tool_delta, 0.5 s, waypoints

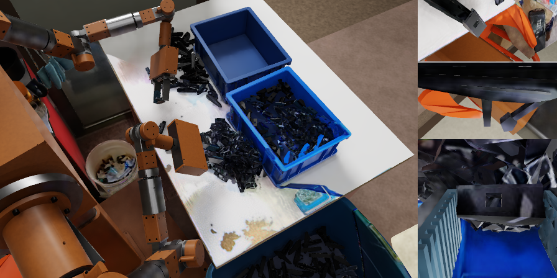R 21 918 499, 75 64 16, -21 0 98, 35. L -166 898 706, -6 48 -87, 47 -76 -45, 76. Camera 988, 0 86 52, 100 0 0

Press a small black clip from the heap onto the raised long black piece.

R500500500500500500489 L487500504480506463484
